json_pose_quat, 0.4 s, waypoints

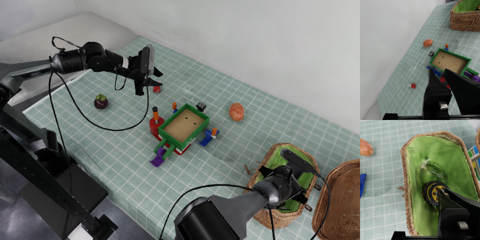R 361 -399 121, 50 -8 -86, -14 -99 1, 10. L 364 93 288, 67 -38 -64, -73 -51 -46, 29. Camera -67 -331 826, 49 38 -79, 61 -79 -1
{"right": {"position": [0.361, -0.399, 0.121], "rotation": [0.022, 0.962, -0.067, 0.263], "gripper": 0.010}, "left": {"position": [0.364, 0.093, 0.288], "rotation": [0.027, -0.758, 0.496, -0.423], "gripper": 0.029}}

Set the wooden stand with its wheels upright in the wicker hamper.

{"right": {"position": [0.359, -0.395, 0.113], "rotation": [0.014, 0.964, -0.068, 0.255], "gripper": 0.001}, "left": {"position": [0.364, 0.092, 0.288], "rotation": [0.027, -0.759, 0.495, -0.421]}}
